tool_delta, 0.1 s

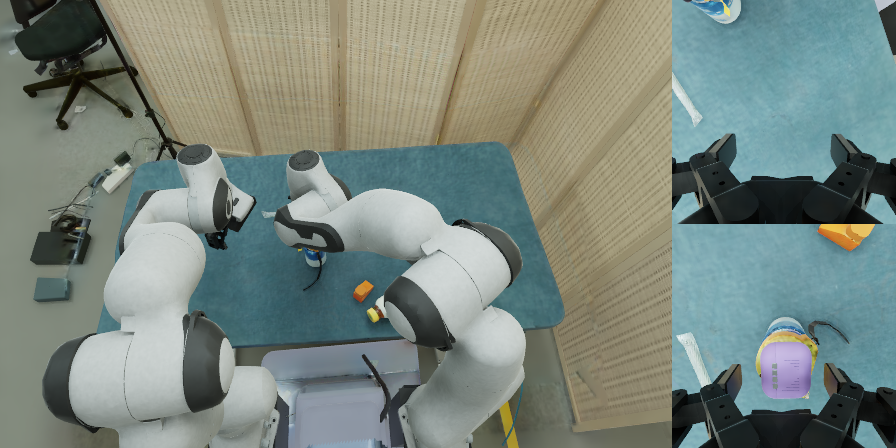R -73 1036 570, 1 100 0, -18 0 -98, 74. L -287 970 533, 0 100 0, -39 0 -92, 82. Camera 1204, -1 87 50, 100 1 0

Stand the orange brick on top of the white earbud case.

R515511457500500495501 L500500500500500500499
